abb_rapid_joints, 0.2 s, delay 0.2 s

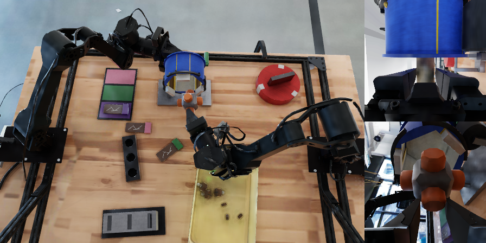R joints 11 122 55 48 73 96, 80 -11 128, 89 45 -10, 0 -22 -98, 25. L joints 52 140 72 77 69 -97, 286 21 125, -31 -95 5, 0 -6 -100, 30. Camera -232 -10 863, 37 3 -93, 4 -100 -1
T_ROB_R: MoveAbsJ [11.1,122.0,55.4,48.1,73.0,96.5], vmax, fine, tool0;
T_ROB_R: g_MoveTo 24.7;
T_ROB_L: MoveAbsJ [51.5,140.2,72.2,77.1,68.7,-97.0], vmax, fine, tool0;
T_ROB_L: g_MoveTo 29.9;

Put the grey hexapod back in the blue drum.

T_ROB_R: MoveAbsJ [10.9,125.5,57.8,53.6,72.8,94.8], vmax, fine, tool0;
T_ROB_R: g_MoveTo 0.0;
T_ROB_L: g_MoveTo 0.0;
